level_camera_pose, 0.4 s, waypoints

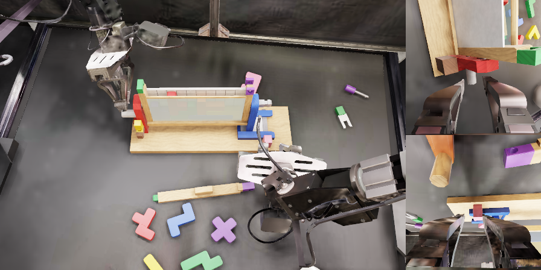R 135 652 278, 4 75 66, -100 -1 7, 26. L -159 603 357, 12 83 -54, -10 -53 -84, 25. Camera 699, -1 90 43, 100 1 0
R534663319504575566400499507026 L460651339512583446490447416025

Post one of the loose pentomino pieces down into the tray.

R532656317502575566400497506025 L459644343514584448490449415025
